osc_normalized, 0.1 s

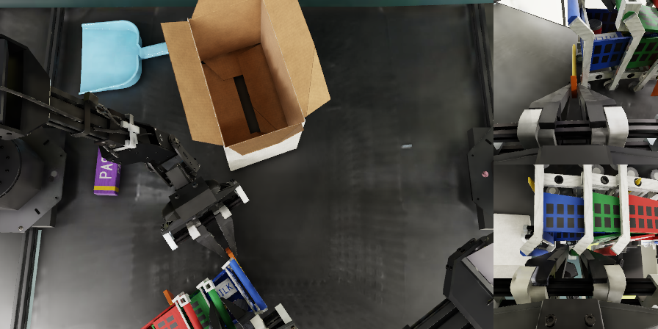R -223 62 127, 64 45 -62, -57 82 2, 11. L -131 62 45, -77 -51 -39, -56 83 2, 6. Camera -165 8 802, 24 3 -97, 1 -100 -3

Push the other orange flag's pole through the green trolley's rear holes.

[-0.002, 0.006, 0.001, 0.000, 0.000, 0.000, 1.00, -0.006, 0.009, 0.002, 0.006, -0.002, -0.005, 1.00]
